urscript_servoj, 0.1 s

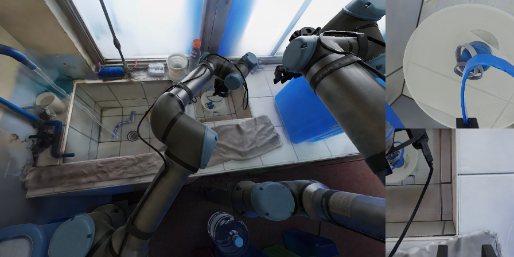R joints -96 -81 -110 -71 91 -3, 442 -477 569, 17 -1 -98, -4 -100 0, 29. L joints -131 -161 -31 -86 108 27, 607 -297 268, 10 29 -95, -93 -32 -20, 3. Camera 73 -2 1049, 37 -14 -92, -16 -98 8
servoj([-1.6686, -1.4054, -1.9219, -1.2359, 1.5918, -0.0551]) # right
rq_move(170) # right
servoj([-2.2879, -2.8061, -0.5381, -1.5016, 1.8805, 0.4749]) # left
rq_move(245) # left

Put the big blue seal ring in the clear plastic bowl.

rq_move(168) # right
servoj([-2.2891, -2.8455, -0.5221, -1.4826, 1.8848, 0.4832]) # left
rq_move(255) # left
